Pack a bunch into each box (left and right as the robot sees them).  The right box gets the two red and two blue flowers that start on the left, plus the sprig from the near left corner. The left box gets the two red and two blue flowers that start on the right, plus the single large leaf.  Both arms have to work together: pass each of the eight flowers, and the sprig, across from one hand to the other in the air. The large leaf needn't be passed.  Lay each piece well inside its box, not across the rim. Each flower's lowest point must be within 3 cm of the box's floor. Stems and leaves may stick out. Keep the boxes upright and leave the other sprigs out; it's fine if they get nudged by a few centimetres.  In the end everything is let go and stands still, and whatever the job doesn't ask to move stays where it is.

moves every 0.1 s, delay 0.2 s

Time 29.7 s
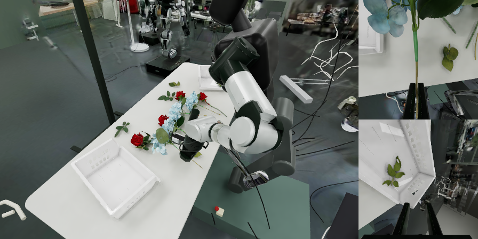C541 R597666604538569562537427558031e632609549 L510686392482598513559500580003e553592340

L480506524507494500498e490523508
L475507532509493499498e486530511
L468506541510492500498e481535516
L466503550512491499498e477537520
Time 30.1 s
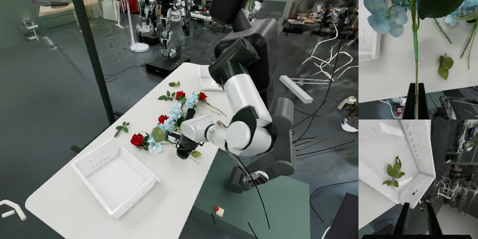C541 R597666604538569562537427558031e632609549 L505687399481596519553493584003e550599342

L464499559515492497498e472538525
L463494567516493496498e468537530
L464488573516493496498e464535535
L467481578517495495498e462531539
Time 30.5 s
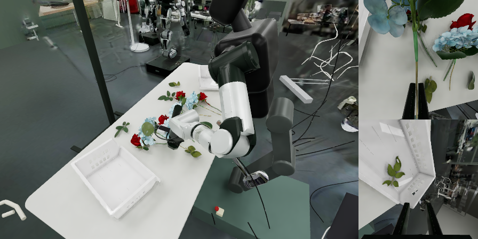C541 R597666604538569562537427558031e632609549 L493688417481593532544478587003e542612349

L471474581517498494498e461526543
L475467582517499494498e460520546
L481462580516501493498e461514547
L487459575514502493498e463508547
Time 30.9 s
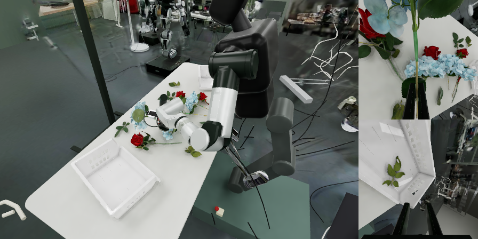C541 R597666604538569562537427558031e632609549 L479679452486583555534452581003e525625367

L492457569512503494498e467503545
L497458562511505495498e471499542
L500462552509505495498e476496536
L502468541507504496498e481495530
